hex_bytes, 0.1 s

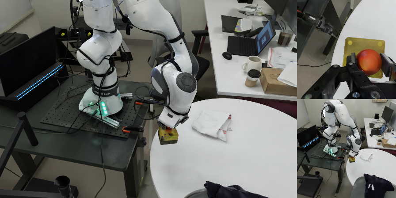R 84 780 741, -10 94 33, 97 2 23, 40. Camera 984, -1 64 77, 100 1 0

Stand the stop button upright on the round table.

80C8918BE8218057B5FEA
